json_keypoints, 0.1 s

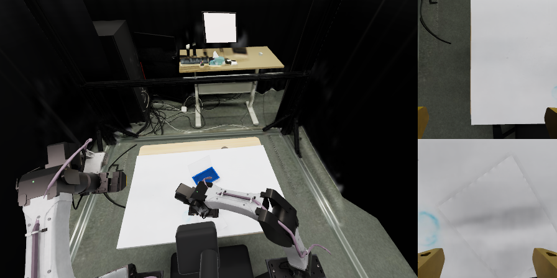R 235 27 72, 18 -4 -98, -16 -99 2, 71. L 273 358 321, 47 -1 -88, 0 -100 1, 94. Camera -49 19 865, 67 -5 -74, -9 -100 -2
{"right": {"points": [214.2, 32.6, 189.8, 242.6, 72.3, 71.1, 228.3, -17.7, 72.5]}, "left": {"points": [216.4, 358.4, 426.6, 273.4, 300.7, 321.4, 273.1, 414.7, 320.4]}}

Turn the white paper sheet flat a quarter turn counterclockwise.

{"right": {"points": [251.0, 39.2, 177.3, 263.9, 81.1, 57.2, 256.6, -6.8, 58.1]}}
